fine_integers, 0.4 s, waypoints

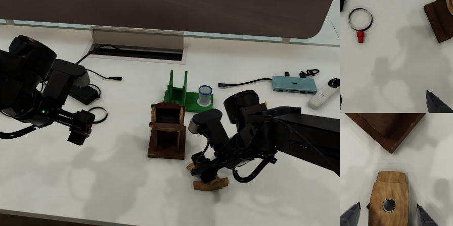R 337 -94 41, 19 45 -87, 64 -73 -24, 57. L 336 192 152, 45 -15 -88, -32 -95 0, 86. Camera -37 -53 611, 68 7 -73, 11 -99 0
33749,-9406,4069,-25736,-8804,-4694,5744,33597,19235,15214,29327,-4833,7335,8621

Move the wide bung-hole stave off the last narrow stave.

33929,-9051,2976,-25851,-8722,-4706,5630,33605,19242,15217,29331,-4826,7338,8776
